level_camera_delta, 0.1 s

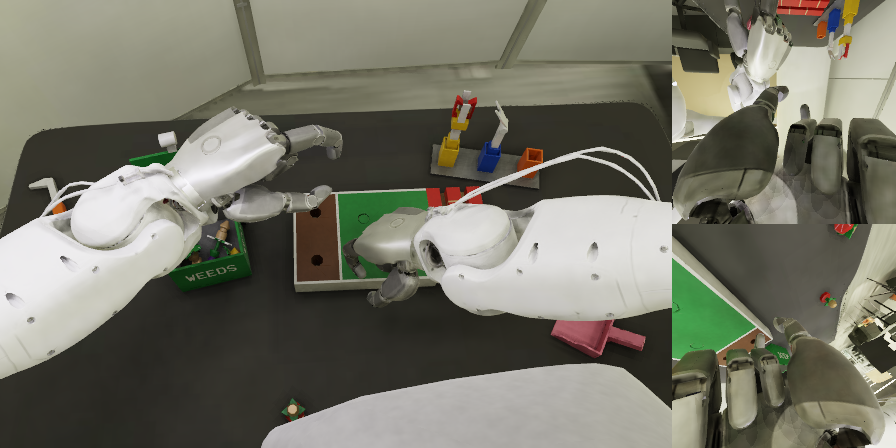R 45 675 246, -17 97 -16, 36 -9 -93, 26, tips -49 -73 197, -45 -105 196, -28 -73 100, -8 -77 94, 10 -85 84. L -11 487 313, 79 57 23, 23 -62 75, 30, tips -50 73 195, -48 111 193, -28 77 99, -7 79 94, 11 86 83. Camera 766, 0 89 45, 100 0 0

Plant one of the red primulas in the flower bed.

R457520432495474505502t500500500i500500500l500500500 L500500500500500500503t500500500i500500500
